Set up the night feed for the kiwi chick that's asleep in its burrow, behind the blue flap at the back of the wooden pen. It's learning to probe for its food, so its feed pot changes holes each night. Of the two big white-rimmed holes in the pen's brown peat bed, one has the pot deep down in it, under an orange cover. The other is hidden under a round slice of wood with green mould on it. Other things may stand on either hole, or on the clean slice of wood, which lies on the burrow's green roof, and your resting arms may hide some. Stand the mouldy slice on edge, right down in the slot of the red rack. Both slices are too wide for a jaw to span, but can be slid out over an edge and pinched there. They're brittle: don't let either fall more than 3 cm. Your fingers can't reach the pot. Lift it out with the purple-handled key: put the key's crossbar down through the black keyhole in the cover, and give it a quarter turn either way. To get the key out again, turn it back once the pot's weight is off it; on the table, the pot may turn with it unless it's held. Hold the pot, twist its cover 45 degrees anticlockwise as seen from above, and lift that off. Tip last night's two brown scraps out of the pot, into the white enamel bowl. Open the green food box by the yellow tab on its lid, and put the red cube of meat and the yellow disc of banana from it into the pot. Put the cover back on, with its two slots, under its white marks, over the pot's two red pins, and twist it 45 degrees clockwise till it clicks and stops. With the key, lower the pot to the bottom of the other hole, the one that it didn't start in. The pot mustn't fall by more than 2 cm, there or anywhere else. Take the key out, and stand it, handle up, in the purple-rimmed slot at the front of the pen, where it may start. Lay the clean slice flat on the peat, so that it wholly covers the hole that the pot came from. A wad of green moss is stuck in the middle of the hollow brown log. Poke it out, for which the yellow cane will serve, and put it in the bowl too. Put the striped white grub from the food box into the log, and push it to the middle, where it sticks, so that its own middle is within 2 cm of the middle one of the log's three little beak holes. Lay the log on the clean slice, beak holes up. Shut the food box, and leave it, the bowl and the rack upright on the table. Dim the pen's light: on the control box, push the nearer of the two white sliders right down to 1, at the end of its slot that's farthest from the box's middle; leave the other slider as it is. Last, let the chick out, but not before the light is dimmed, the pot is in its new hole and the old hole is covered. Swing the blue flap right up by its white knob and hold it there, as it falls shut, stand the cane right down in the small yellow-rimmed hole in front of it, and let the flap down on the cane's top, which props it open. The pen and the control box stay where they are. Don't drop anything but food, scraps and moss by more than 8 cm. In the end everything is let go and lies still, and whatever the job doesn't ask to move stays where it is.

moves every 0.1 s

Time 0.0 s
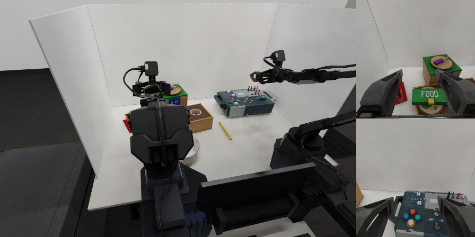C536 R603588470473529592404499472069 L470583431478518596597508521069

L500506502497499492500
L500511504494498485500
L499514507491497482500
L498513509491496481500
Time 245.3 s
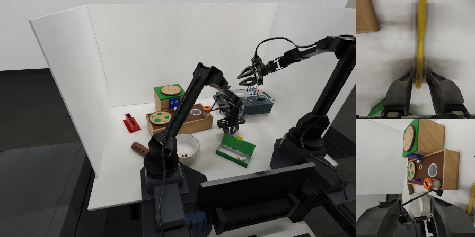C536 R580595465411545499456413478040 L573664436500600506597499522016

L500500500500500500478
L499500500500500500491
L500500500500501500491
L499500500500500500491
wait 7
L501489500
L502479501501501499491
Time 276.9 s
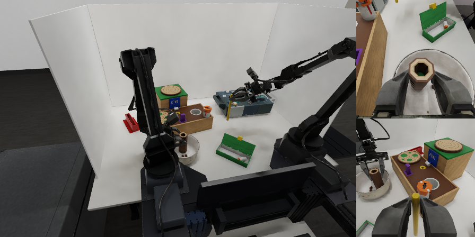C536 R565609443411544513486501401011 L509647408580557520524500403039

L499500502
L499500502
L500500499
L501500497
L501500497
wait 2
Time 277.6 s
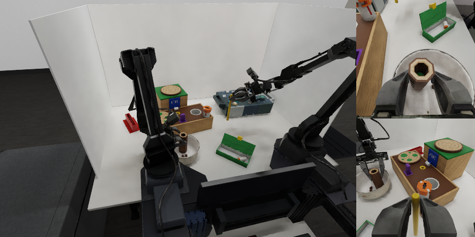C536 R565609443411544513486501401011 L509647408580556520524501403039

L501500498
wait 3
L501500498
hold
L500500499499500500522
L500500499499500500522
L500500499499500500519
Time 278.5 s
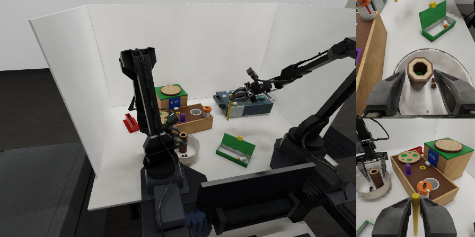C536 R565609443411544513486501401011 L509647407580557520523501403059

hold
hold
hold
hold
hold
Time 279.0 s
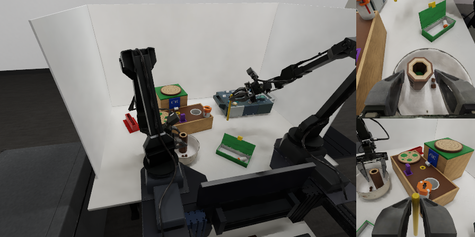C536 R565609443411544513486501401011 L509647407580557520523501403060

hold
hold
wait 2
L495488501501500500500
L491476501502500501500
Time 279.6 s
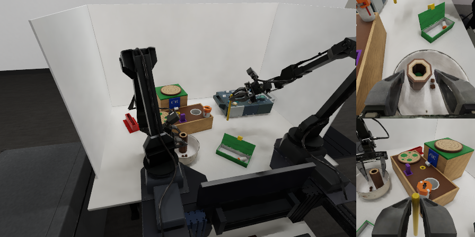C536 R565609443411544513486501401011 L508645407580557519523501403060

L483469507504500502500
L478468512506499503500
L496481505502499505500
L515493496499498507500
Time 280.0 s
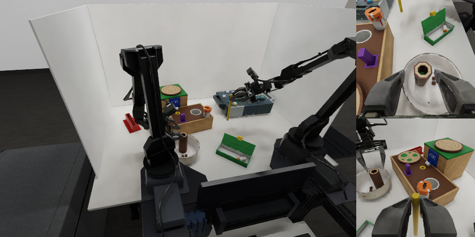C536 R565609443411544513486501401011 L506636408577559522524504403060

L530501487496499507500
L534503484495498507500
L536504487495497509500
L537504489495497511500
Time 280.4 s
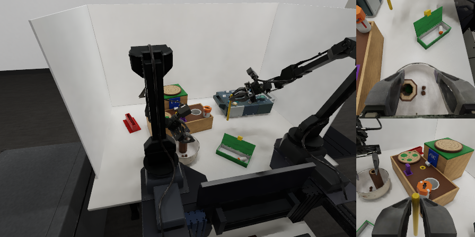C536 R565609443411544513486501401011 L518636403571568519526500403060

L537503490496497511500
L537504491497497512500
L537505492497496512500
L533505493497497511500
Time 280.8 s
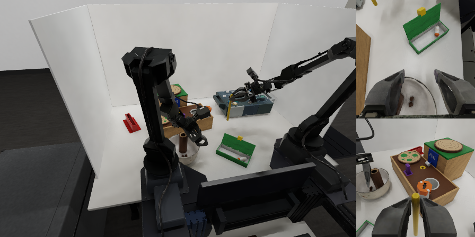C536 R565609443411544513486501401011 L532638397561578516529497404060

L533505496498497511468
L536505500499497512468
L536505500500499512481
L534505500500500510500
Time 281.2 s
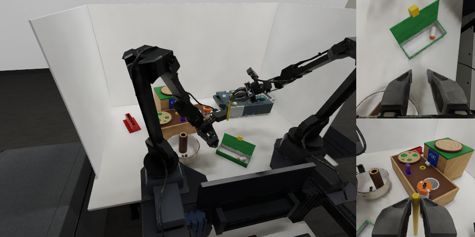C536 R565609443411544513486501401011 L544640393549586513534495406029

L532503504502500508500
L533502505502500508500
L535502504502501508500
L538502504502502507500
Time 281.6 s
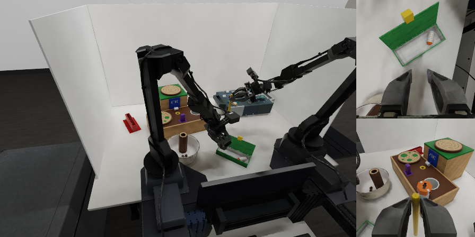C536 R565609443411544513486501401011 L553642392539591511537495407029

L541505502502502508500
L544506501501502508500
L540505500501502507500
L539505500500501507500
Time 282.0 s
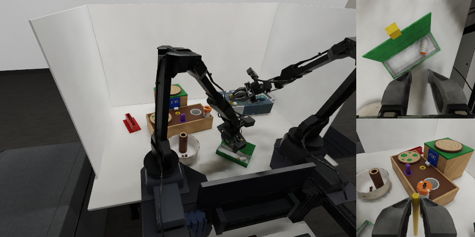C536 R565609443411544513486501401011 L565645390528596509538497408029

L537504501500500506500
L535504500500500505500
L531502501500500503500
L527500502500500502500
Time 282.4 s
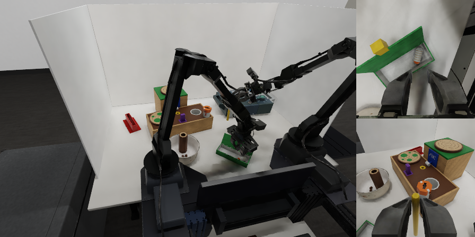C536 R565609443411544513486501401011 L574648388519598507539499408029

L524499503
L518497503
L514496504
L511495505
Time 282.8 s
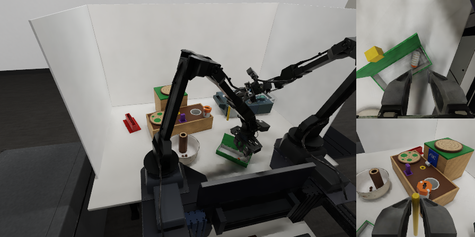C536 R565609443411544513486501401011 L576648388517598506539499408029

L511495505
L508497504501500498500
L505499503
L503500503501500499500
L502501501501500500500
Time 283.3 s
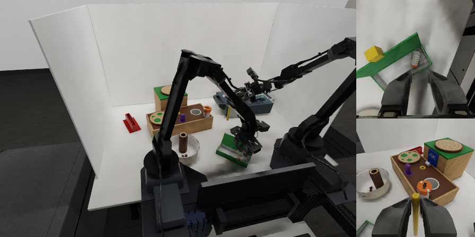C536 R565609443411544513486501401011 L576649388517598506539499408029

L500502500
L499502500500500500500
L502501501
L504500502
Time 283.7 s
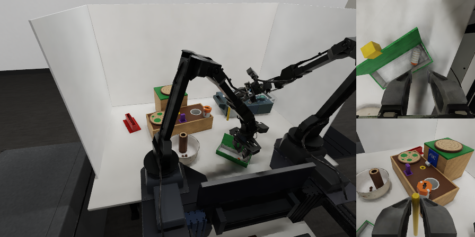C536 R565609443411544513486501401011 L574650387515599506539499408029

L504499503
L504498503
L505499503
L505498503
L505498503
L505498503
L505498503
L505498503
L505498503
L505498503
L505499503
L510504507501499498500
L514509509501498498500
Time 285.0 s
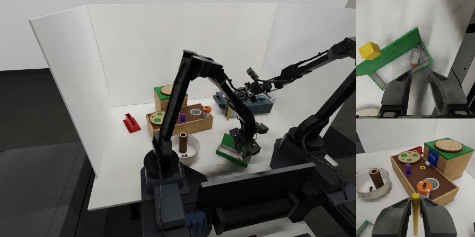C536 R565609443411544513486501401011 L575651387515599505539499408029

L515509509501497497500
L515506509501497497500
L513506509501498498500
L512505509501498498500
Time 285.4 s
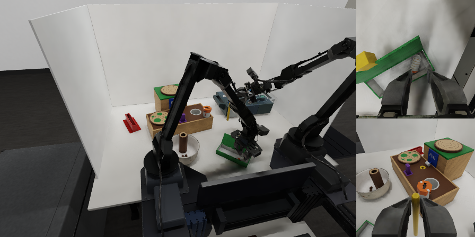C536 R565609443411544513486501401011 L578656388515599506541499409029

L511504509501498498500
L511503509501497497500
L510501509501497497500
L508499508501498498500
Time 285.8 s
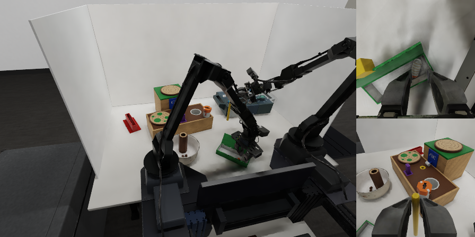C536 R565609443411544513486501401011 L579657389515599506542499409029

L507497507
L506496506
L505496506
L503498504
L501499504
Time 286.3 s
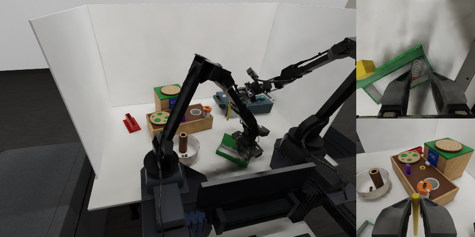C536 R565609443411544513486501401011 L580657389515599506543499410029

L501499504
L500499504
L501499504
L501498504
L501498504
L501498504
L501498504
L501498504
L501498504
L502497504
L501498504
L502497504
L501498504
L502497504
L501498503
L501498505501499500500
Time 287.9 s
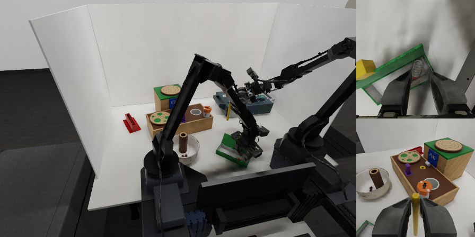C536 R565609443411544513486501401011 L579658390515599507543499410029

L502498507
L502498506
L503497506
L504497503
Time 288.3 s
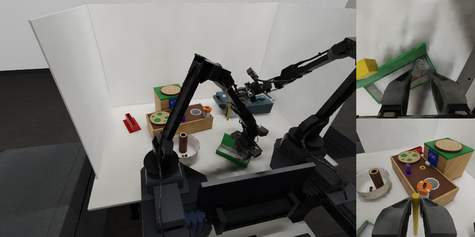C536 R565609443411544513486501401011 L579658390515599507543500410029

L504497501
L504498501
L504498501
L504498501
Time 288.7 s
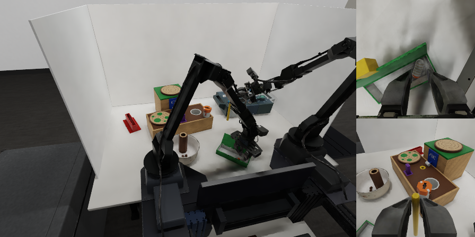C536 R565609443411544513486501401011 L579658390515599507544500410029

L504498501
L504497501
L504498501
L504498501
L504497501
L504498501
L504498501
L504498501
L504498501
L503498502
L504498501
L504501501
L504505501
L504507501
L503508501
L504508501
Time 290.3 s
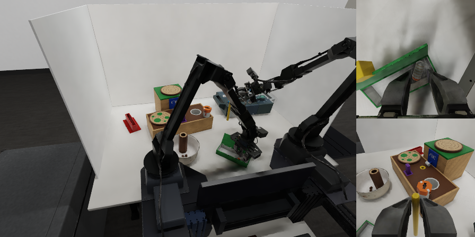C536 R565609443411544513486501401011 L579660390515599507544500410029

L503508501
L503505501
L504505501
L503506501
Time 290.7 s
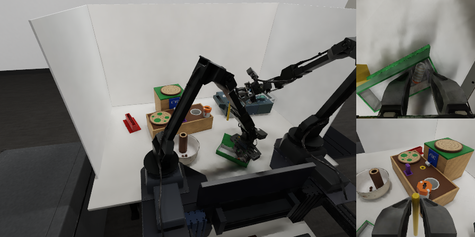C536 R565609443411544513486501401011 L579663390515599507544500410029

L503505501
L503502501
L503500501
L503500501
L503500501
L503500501
L503499501
L503499501
L503499501
L503499501
L503499501
L503499501
L503499501
L503499501
L502500501
